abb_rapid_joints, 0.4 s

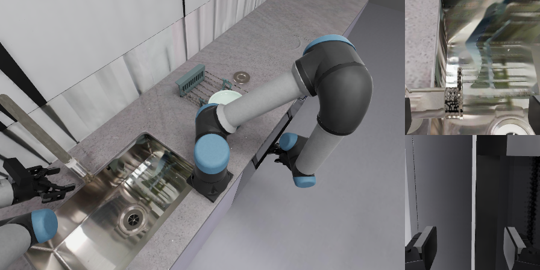R joints -322 -42 127 -151 -72 124, -145 -678 50, 50 -1 -86, 86 0 50, 50. L joints -215 -90 143 -173 -125 45, 341 48 400, 0 -71 -71, -100 0 0, 84. Camera -196 -4 1077, 35 -44 -83, -79 -62 0
T_ROB_R: MoveAbsJ [-322.3,-41.5,126.7,-150.6,-71.9,123.8], vmax, fine, tool0;
T_ROB_R: g_MoveTo 49.9;
T_ROB_L: MoveAbsJ [-215.1,-89.7,142.8,-172.8,-125.5,45.3], vmax, fine, tool0;
T_ROB_L: g_MoveTo 84.4;

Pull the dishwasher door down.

T_ROB_R: MoveAbsJ [-322.2,-40.5,126.7,-151.3,-71.8,124.0], vmax, fine, tool0;
T_ROB_L: g_MoveTo 84.5;
